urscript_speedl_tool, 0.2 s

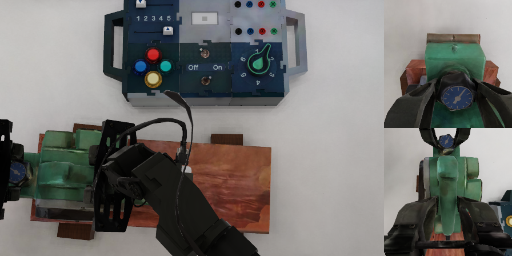R -151 698 49, -50 86 6, 8 -2 100, 30. L -295 758 57, 0 100 1, 6 -1 100, 39. Camera 907, 0 98 17, 100 0 0

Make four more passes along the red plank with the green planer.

speedl(in_tool([0.035, -0.002, 0.029, 0.01, 0.00, 0.00]), a=5) # right
rq_move(255) # right
speedl(in_tool([0.048, -0.004, 0.006, 0.00, 0.02, 0.00]), a=5) # left
rq_move(255) # left
